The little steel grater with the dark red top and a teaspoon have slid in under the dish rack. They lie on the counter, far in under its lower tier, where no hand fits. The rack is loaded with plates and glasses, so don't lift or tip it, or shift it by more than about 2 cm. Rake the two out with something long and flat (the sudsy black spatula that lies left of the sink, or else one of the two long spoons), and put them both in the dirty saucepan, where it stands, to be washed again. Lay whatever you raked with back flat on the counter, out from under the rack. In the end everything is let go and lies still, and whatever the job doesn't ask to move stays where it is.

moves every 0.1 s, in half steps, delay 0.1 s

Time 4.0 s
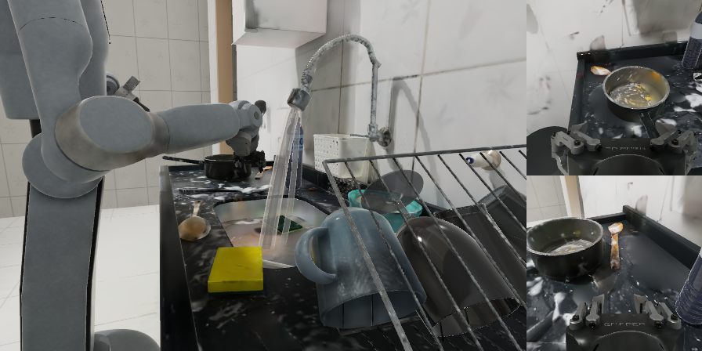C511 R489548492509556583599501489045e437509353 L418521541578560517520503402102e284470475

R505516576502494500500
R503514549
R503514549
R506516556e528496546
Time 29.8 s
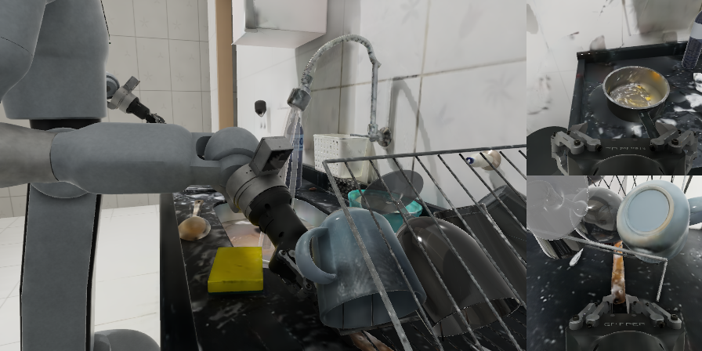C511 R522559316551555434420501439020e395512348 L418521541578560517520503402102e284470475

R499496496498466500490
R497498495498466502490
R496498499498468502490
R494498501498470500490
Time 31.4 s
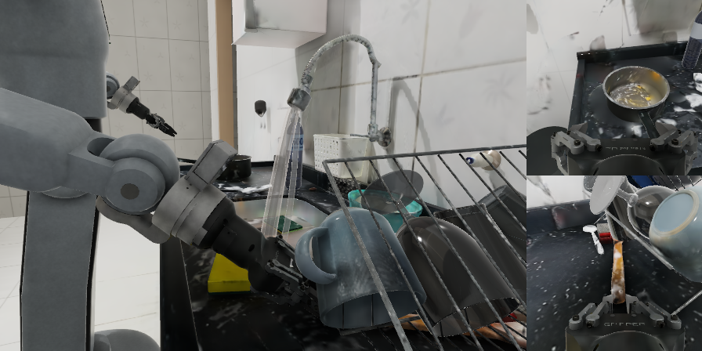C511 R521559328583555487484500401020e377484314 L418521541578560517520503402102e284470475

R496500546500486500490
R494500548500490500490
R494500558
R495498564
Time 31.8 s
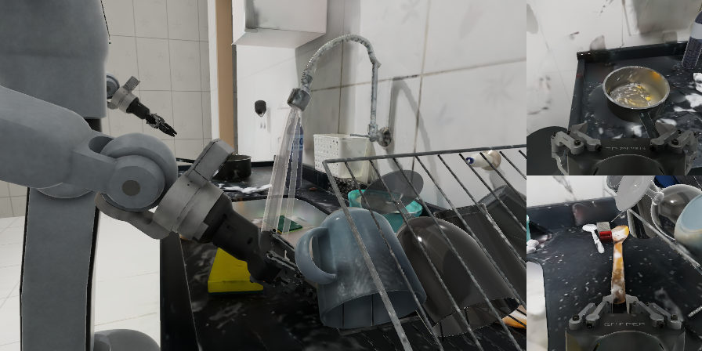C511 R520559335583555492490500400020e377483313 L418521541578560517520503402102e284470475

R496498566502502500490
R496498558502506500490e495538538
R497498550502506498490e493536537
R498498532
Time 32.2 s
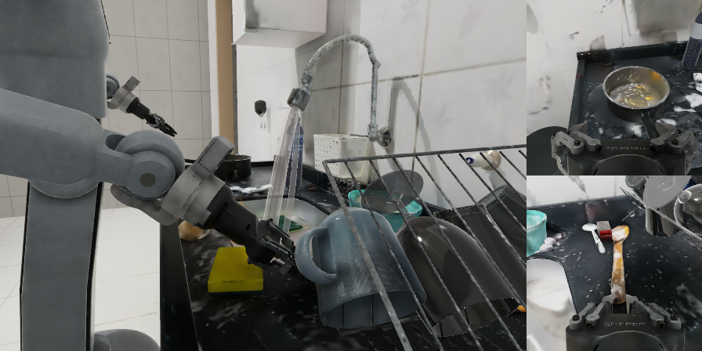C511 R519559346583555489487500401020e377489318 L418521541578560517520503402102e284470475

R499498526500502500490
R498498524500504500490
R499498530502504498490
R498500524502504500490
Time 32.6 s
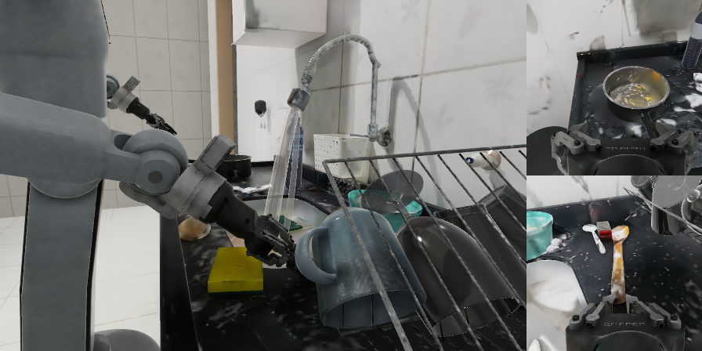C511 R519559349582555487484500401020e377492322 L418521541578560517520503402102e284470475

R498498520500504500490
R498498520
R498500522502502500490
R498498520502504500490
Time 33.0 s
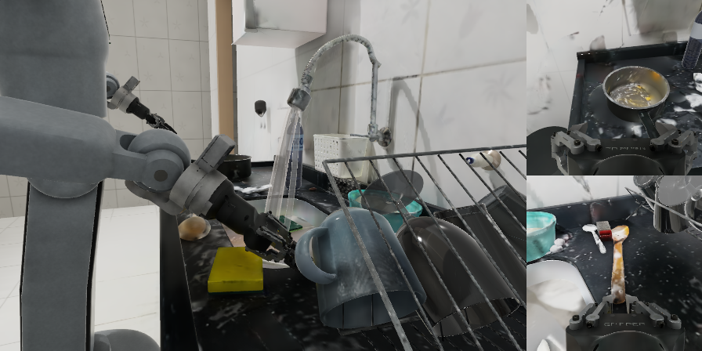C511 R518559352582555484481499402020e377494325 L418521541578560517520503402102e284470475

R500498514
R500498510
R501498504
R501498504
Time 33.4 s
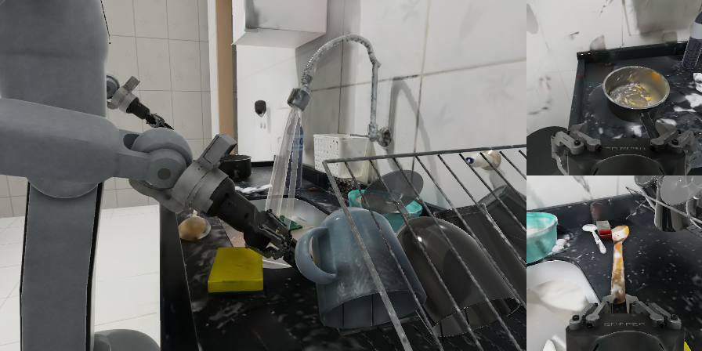C511 R518559354582555483480500402020e377496326 L418521541578560517520503402102e284470475

R499498504
R499500504
hold
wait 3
R492496476500494502490
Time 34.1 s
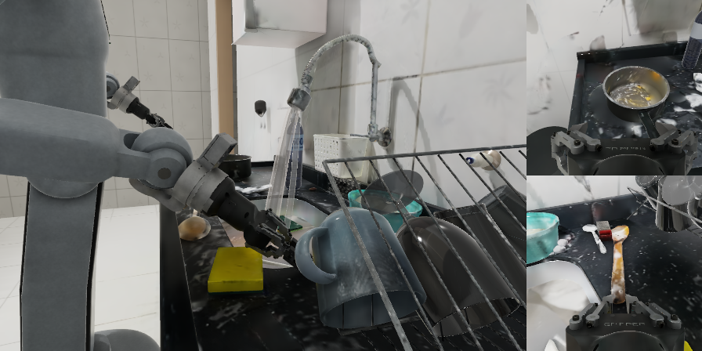C511 R518559354582555483480500402020e377495326 L418521541578560517520503402102e284470475

R486494453500488502490
R482490430497486504490
R480492431499486504490
R477490433497486504490
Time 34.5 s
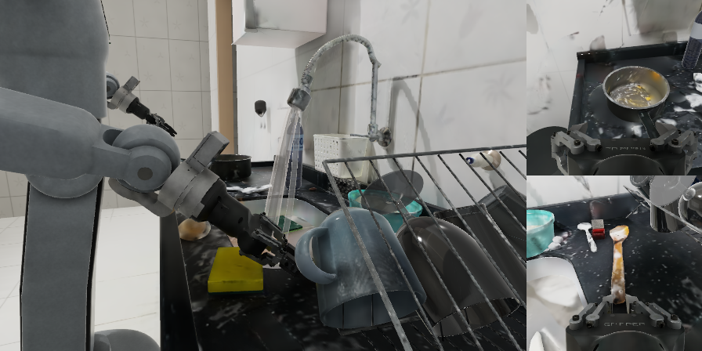C511 R516558347582557491489501401020e374487318 L418521541578560517520503402102e284470475

R473494432497486504490
R462500440498482502490
R453504447498478500490
R466506465498486502490
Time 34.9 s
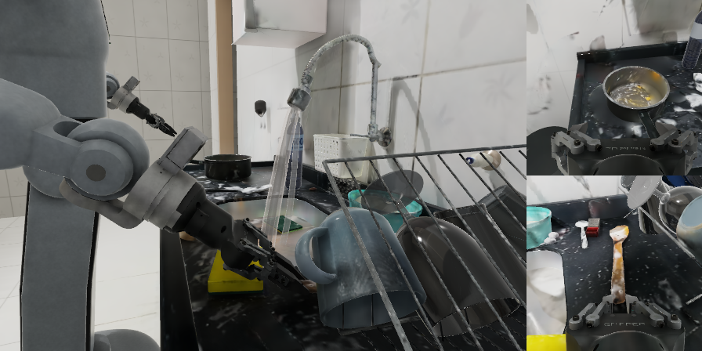C511 R509557336582557504504502400020e370473310 L418521541578560517520503402102e284470475

R468508472496488501490
R466504486498484498490e481468495
R459510477498486500490e478468496
R475506481500494500490
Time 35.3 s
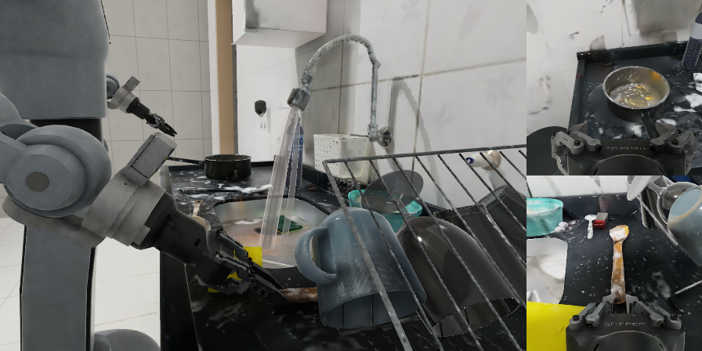C511 R503558334582557511513501401020e367466307 L418521541578560517520503402102e284470475

R482504485500494500490
R482502489500492500490
R480506484498494500490
R484502489498494500490
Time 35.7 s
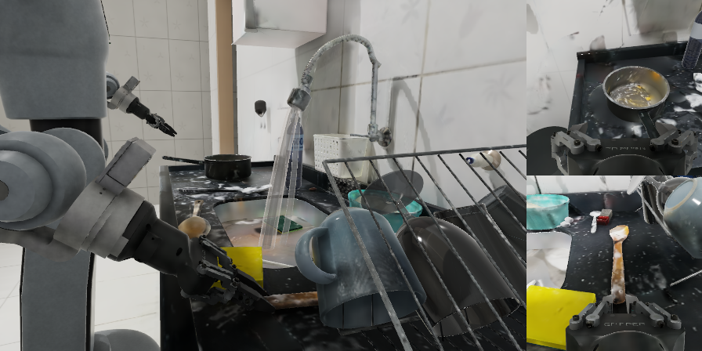C511 R499558332581556516519501402020e365462307 L418521541578560517520503402102e284470475

R485502491
R488502490500494500490
R489502492500494498490
R488504488498496500490
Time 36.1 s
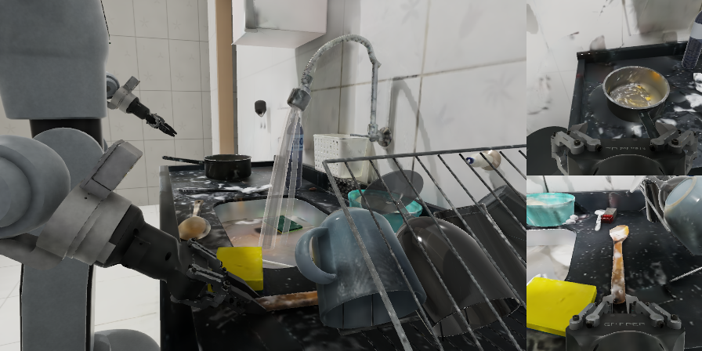C511 R496559331581556519522501403020e364460306 L418521541578560517520503402102e284470475

R491502492
R497500493
R499500496
hold
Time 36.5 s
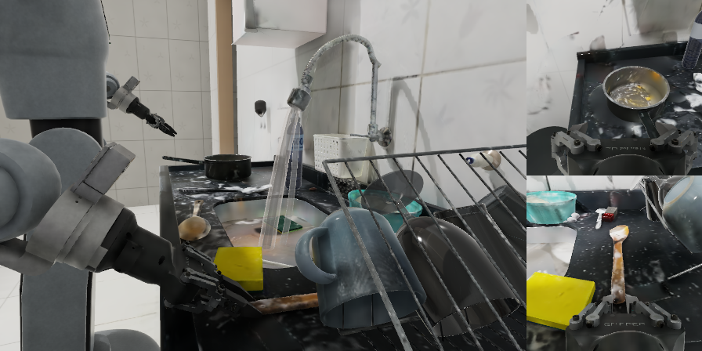C511 R495559331580556520524501403020e364459306 L418521541578560517520503402102e284470475

R499500496
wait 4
R500500500500500500514
R500500500500500500513
R500500500500500500511
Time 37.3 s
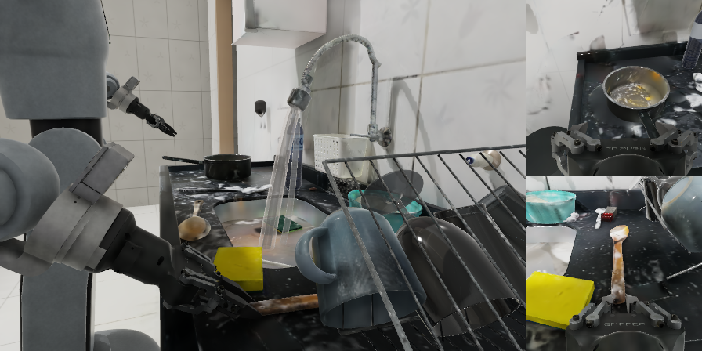C511 R495559330580556520524500403024e364459306 L418521541578560517520503402102e284470475

hold
hold
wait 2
R516482515
R531462530
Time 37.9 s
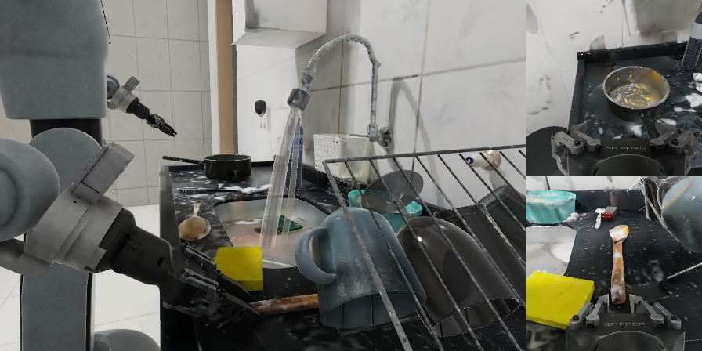C511 R495559330580557520523500403031e365459306 L418521541578560517520503402102e284470475

R551462546
R558476551500500502500
R560486553
R561490556502500502500
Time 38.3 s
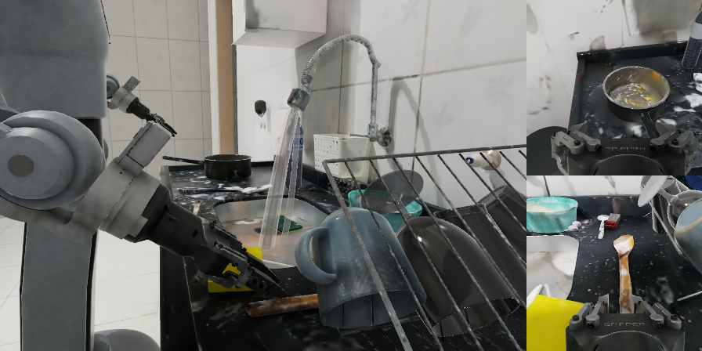C511 R504554337579558518523500403031e369462304 L418521541578560517520503402102e284470475

R560500551501500504500
R562500552499500504500
R565500546e553554509
R568502543502500502500e557556512
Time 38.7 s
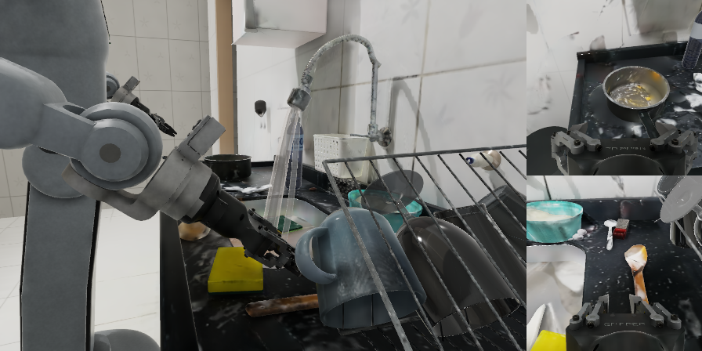C511 R516554346578561517522500402031e380470303 L418521541578560517520503402102e284470475

R567502534502502502500
R570500531500502502500
R572500527
R573500525500500502500
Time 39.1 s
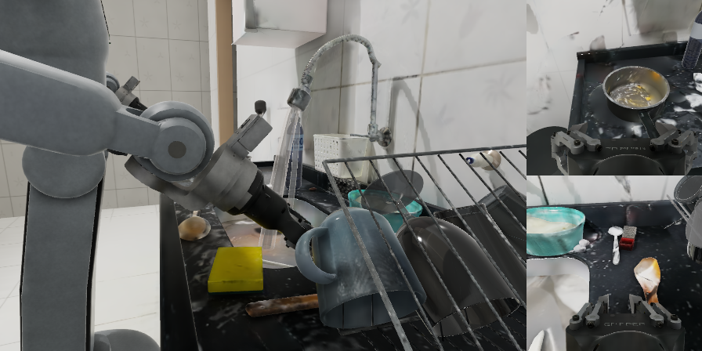C511 R529555352577562517521500402031e391479306 L418521541578560517520503402102e284470475

R568500520
R562498517
R552500513e559502498
R541502509e552494495
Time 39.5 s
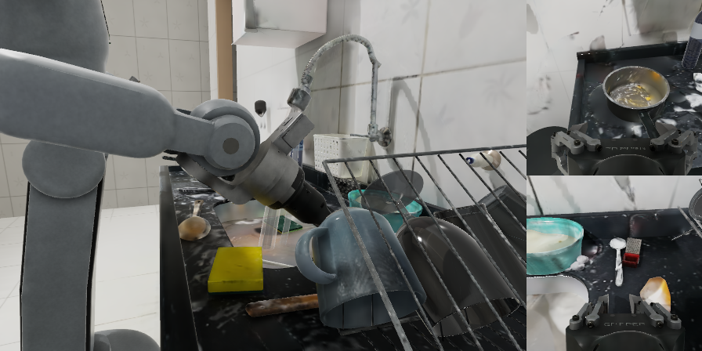C511 R541555356576563517521501402031e403484307 L418521541578560517520503402102e284470475

R530500505
R523500506500500502500
R521500508
R519498505e529490495
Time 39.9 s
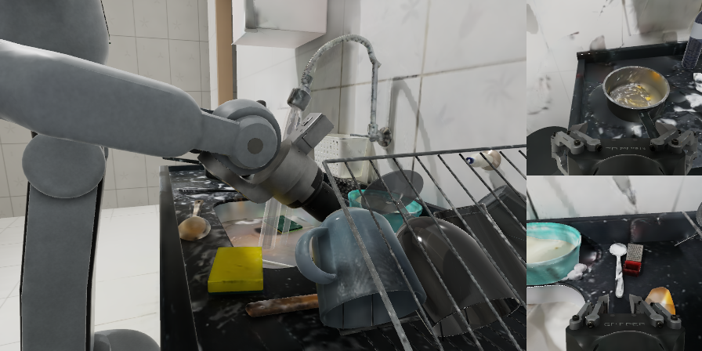C511 R547555357576563517521501402031e410483307 L418521541578560517520503402102e284470475

R515502505e528484491
R513502504
R513500504
R513500504
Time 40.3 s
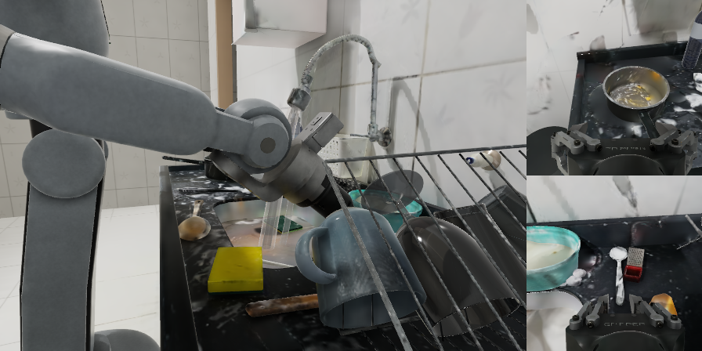C511 R550555358575563517521501402031e415482306 L418521541578560517520503402102e284470475

R511500504
R507500505e517488495
R503502505e514488492
R502500500
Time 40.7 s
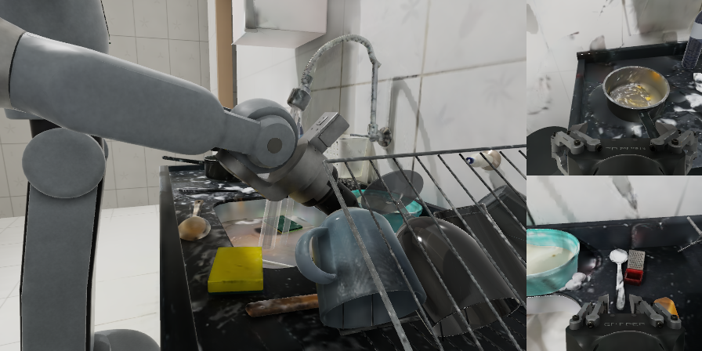C511 R552555358575564517521501402031e417481306 L418521541578560517520503402102e284470475

hold
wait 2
R504504503
R508508501
R508508501
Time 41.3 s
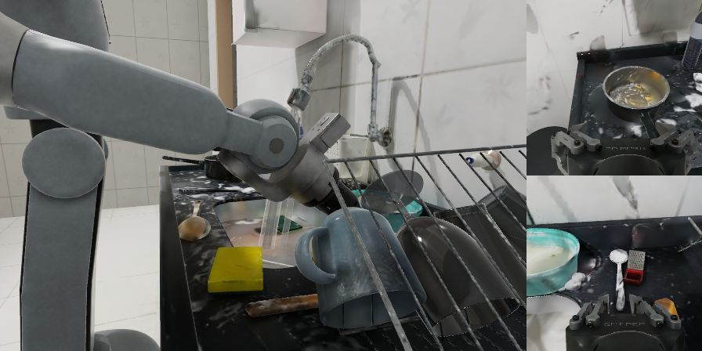C511 R552555358575564516521500402031e418481306 L418521541578560517520503402102e284470475

R506508501
R508508503e517492497
R508508503e519490497
R508510499
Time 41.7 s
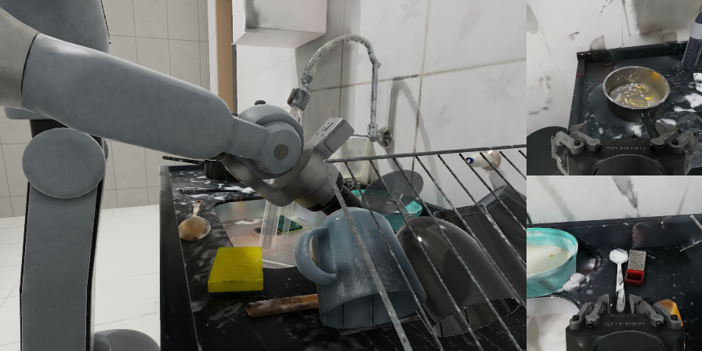C511 R554557359575564517521501402031e420481306 L418521541578560517520503402102e284470475

R508510499
R506510501
R502510502
R500514502
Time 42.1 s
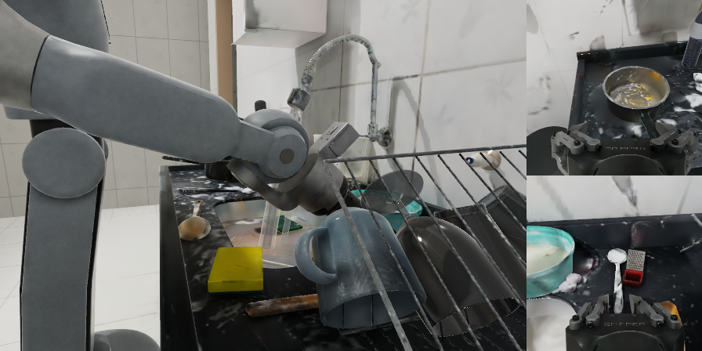C511 R555559358575564516521500402031e421481307 L418521541578560517520503402102e284470475

R500510502
R499510504
R497516504e508498501
R496516501e508498499
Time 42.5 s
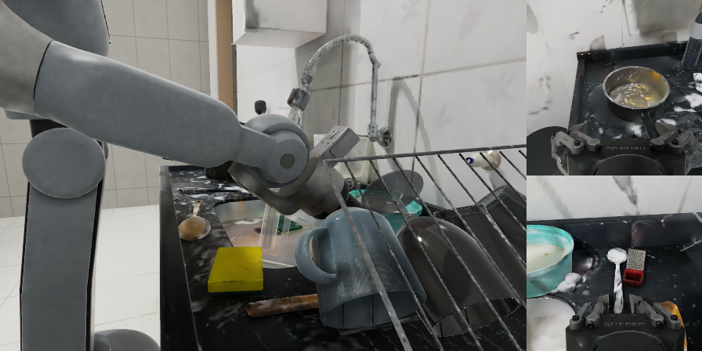C511 R556559358576563517521500402031e422481307 L418521541578560517520503402102e284470475

R500500500500500500500
R500500500
hold
hold
R498502500500500500468
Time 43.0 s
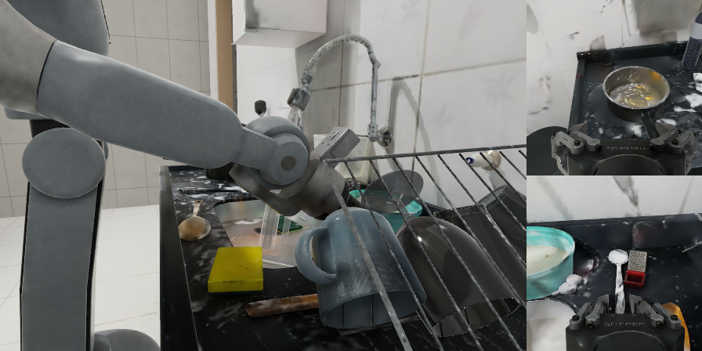C511 R556559359576562517521501402031e422481307 L418521541578560517520503402102e284470475

R498502500500500500468
R498502500500500500479
R498502500500500500488
R498500500500500500488
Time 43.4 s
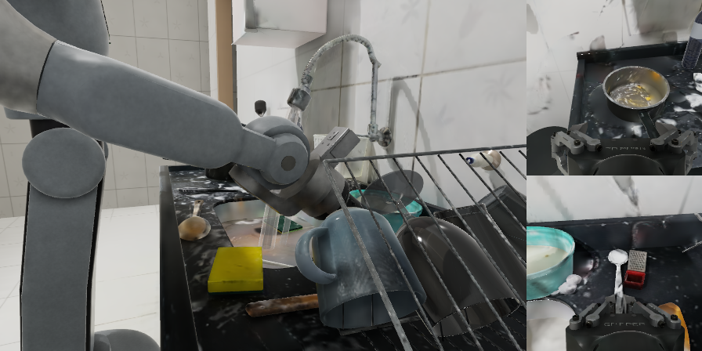C511 R556559359577562517521501402013e422481307 L418521541578560517520503402102e284470475

R498500500500500500488
R477480504 L510500477504508501460
R456460506 L520502457506518499460
R466462510 L517500462504516499460e487470528
R465460512 L515502462504516501467e486468534
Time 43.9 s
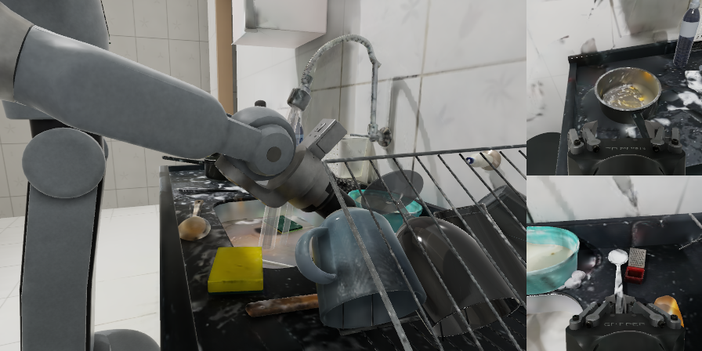C511 R551556359576563516520501402013e419478304 L420521536579559514513505401068e283469477

R455454510500498500490 L521502449508520501479
R447446515498496500490 L525500439508522499489
R463460512 L518500458504514499500
R458470519498490500490 L518500458504516501500e496484534
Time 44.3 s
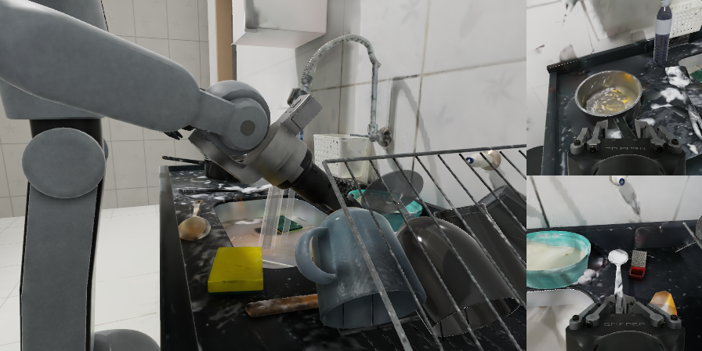C511 R542548360576563516521500402013e413471299 L424522527581559506500510401042e282464483

R446470519496486499490 L521502449508522501500e498484546
R435466523494482499490 L525500439508524499500
R456476519496488499490 L518500458504514499500
R453484522494484497490 L520500457506518499500
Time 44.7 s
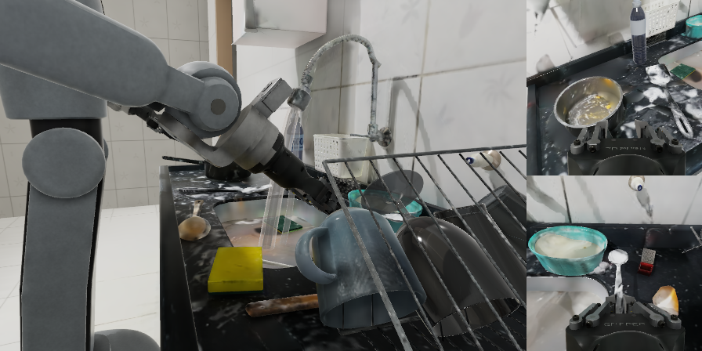C511 R531543364574564521530497405013e407462295 L428522517581559498486515402042e282462491

R442486526492476497490 L526500444510524500500
R436492527492474501490 L529498438508524499500
R441490526490474498490 L530496436508524499500
R436488527490474498490 L530500434510526500500
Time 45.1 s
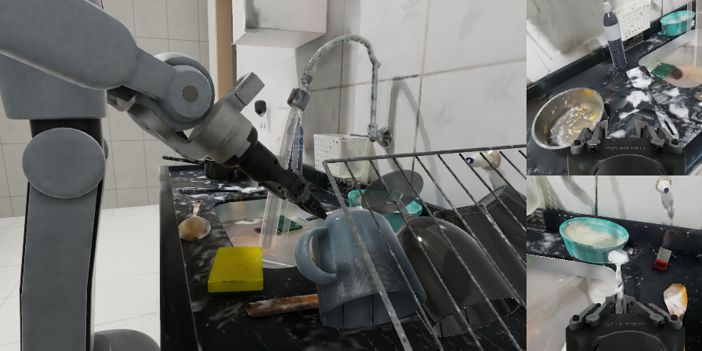C511 R521542367571564528544491411013e403456293 L433523507579560490472520406042e284463499

R441492526492476501490 L527498438508524499500
R444492529492476499490 L527498440506524499500e532506571
R442492530491474496490 L530500436508526499500e543510579
R444492529492476499490 L527500442508524499500
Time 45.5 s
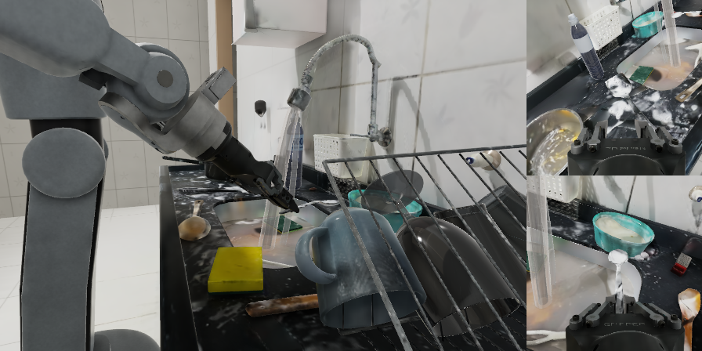C511 R509541373566566536559484421013e399448291 L439523494577561479456526414042e290465512

R448492531494476499490 L527498440508524499500
R449490536492474497490 L528500434510526500500
R453492534494476497490 L527500440509524497500
R455490537494474497490 L527500440508524499500
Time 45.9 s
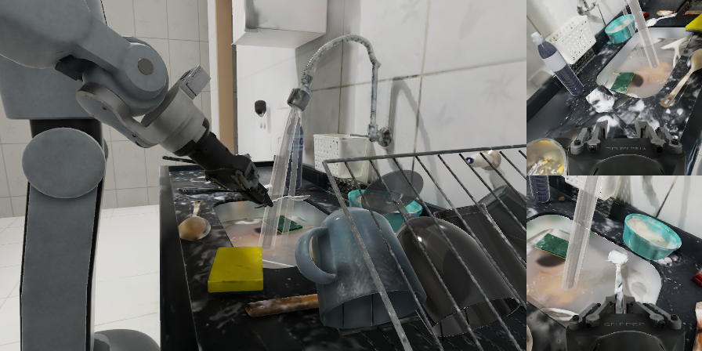C511 R497540379560567544573478435013e397442290 L445523480572562469441532426042e303470527

R456492541492472497490 L528502436510526500500
R460492540494476497490 L525500441508524499500
R464490542497474495490e509490497 L525504441508524501500
R461490546495472495490 L527504438510526500500
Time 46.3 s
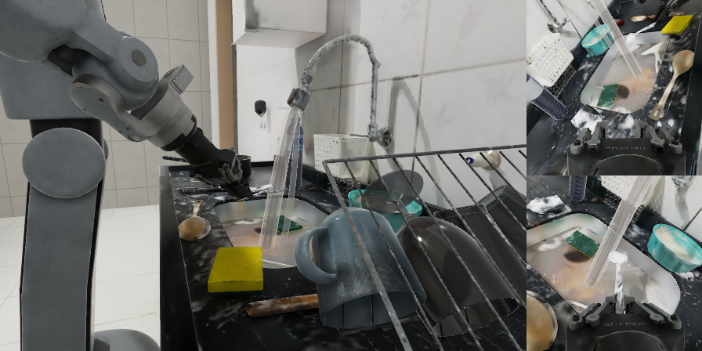C511 R490539385553568550582474449013e398439290 L449523469567564462430536438042e316477534

R468492543495476495490 L526502444508524499500
R469490547497474495490 L525502441508524499500
R469492551497470495490 L529504438510526500500
R471492548497474495490 L527502442508524501500
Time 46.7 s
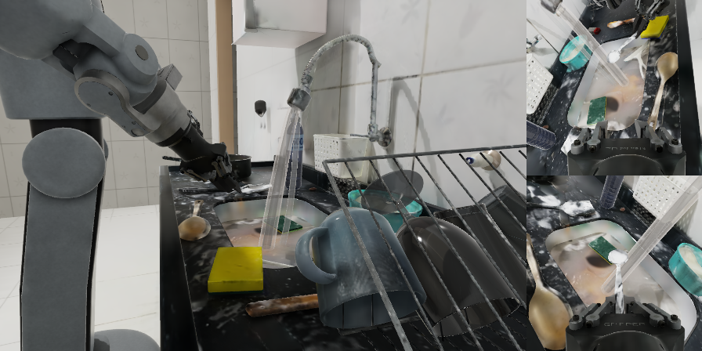C511 R483538394546568557589469466013e403437290 L455524457559567455420540454042e333486537

R475492548497474493490 L528504444508522501500
R472492554497472493490 L529504440510524500500e594546476
R473494550497474495490 L526504444508524499500e583542470
R472492552497474495490 L529510442506522499500
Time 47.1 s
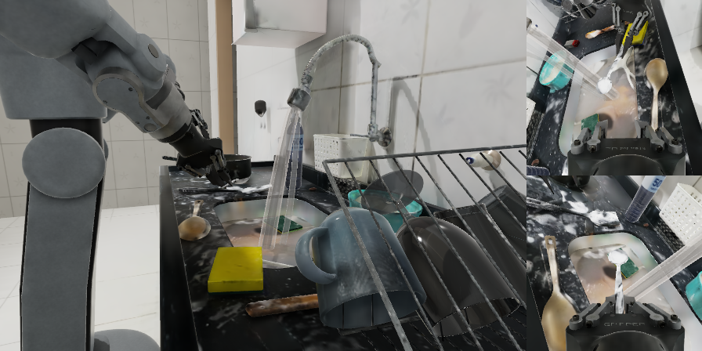C511 R478537403538568562592464483013e412435290 L460524444551570450414542472042e352494535

R474492554497472493490 L533518443508520499500
R475492550497474495490 L528518444508518501500
R475492548497474495490 L524522458506512501500e547530455
R477490549497474493490 L522526469502508500500e521534449
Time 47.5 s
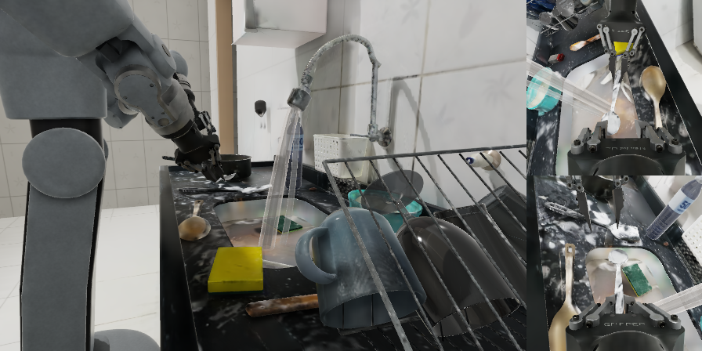C511 R473536412529569567592461501013e423434291 L466526433544573447411544486042e367499530

R480492541499478496490 L512524476
R490494523500490498490 L515524486
R497496508 L511522486
L508522487e495524460
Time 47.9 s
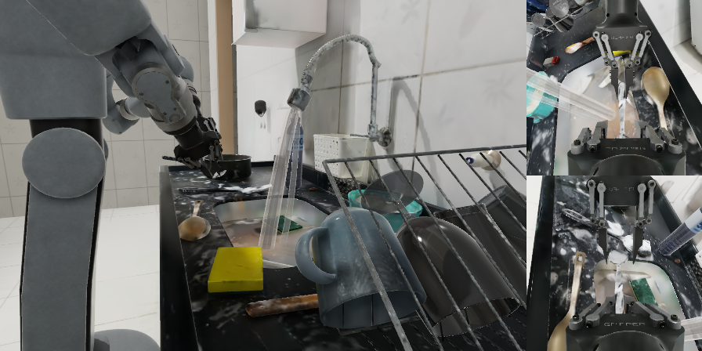C511 R470535418523569569590459511013e432433293 L469530428543573446411544488042e370504523

R499498504 L505514493e489526459
R499498504 L501510492
R500498502 L507510497
L505512493
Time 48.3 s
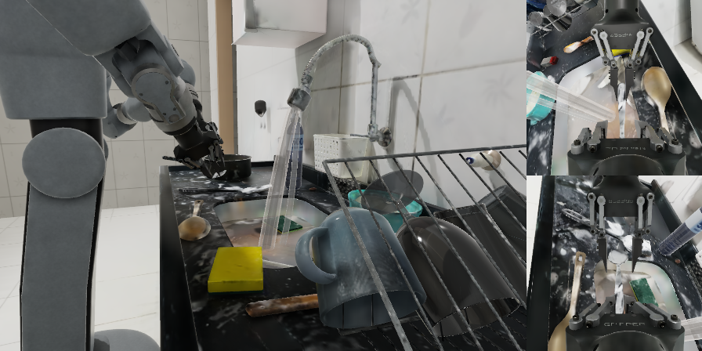C511 R470536418523569569590459511013e433433293 L470533426543573446411543488042e369507517

L505512493e496516467
L504512491e493518462
L503510492
L502506498
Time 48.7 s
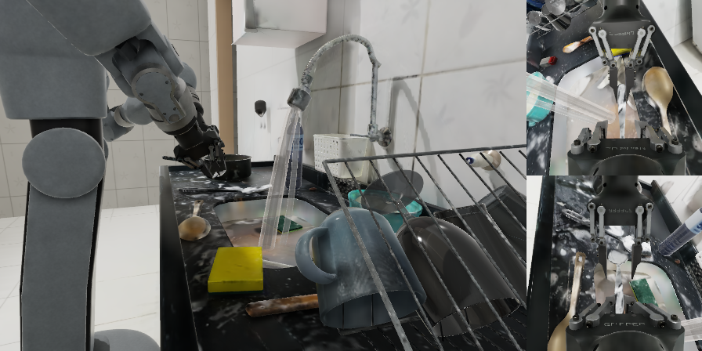C511 R470535418523569569590459511013e433433293 L471535425543573446411544488042e368509513

hold
hold
hold
L500502500502500500460
L500502500502500500460
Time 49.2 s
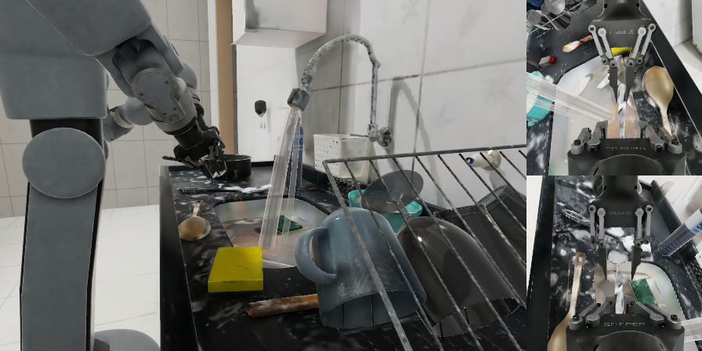C511 R470535418523569569590459511013e432433293 L471535425543573447411543488036e368510513

L500500500500500500470
L502500500500500500490
L502500500500500500492
L502500500500500500492
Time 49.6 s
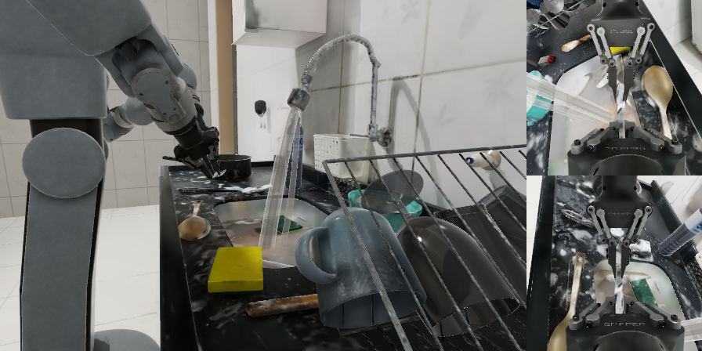C511 R470535418523569569590459511013e432433293 L471536425542573447411543488009e368510512

L502500500500500500492
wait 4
R500500502500500500540
R500500502500500500540
R500500500500500500537
R500500498500500500518
R500500500500500500506
